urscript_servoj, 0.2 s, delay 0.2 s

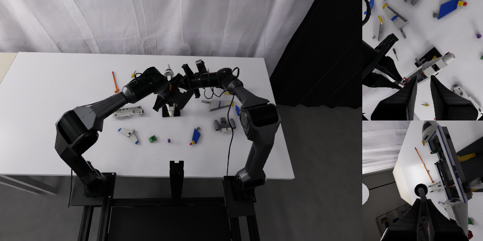R joints 8 108 -75 74 51 -3, 401 -21 209, 26 84 -48, -30 -40 -86, 9. L joints -50 97 -89 8 60 79, 307 -2 234, 39 -22 -90, -69 58 -44, 21. Camera -191 -29 918, 49 -1 -87, 2 -100 2
servoj([0.1329, 1.8902, -1.3169, 1.2938, 0.8931, -0.0518]) # right
rq_move(231) # right
servoj([-0.8713, 1.6976, -1.5550, 0.1344, 1.0510, 1.3706]) # left
rq_move(202) # left

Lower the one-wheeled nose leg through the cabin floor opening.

servoj([0.1323, 1.8911, -1.3340, 1.2923, 0.8946, -0.0313]) # right
rq_move(255) # right
servoj([-0.9427, 1.7313, -1.5752, 0.3318, 1.0788, 1.5448]) # left
rq_move(199) # left
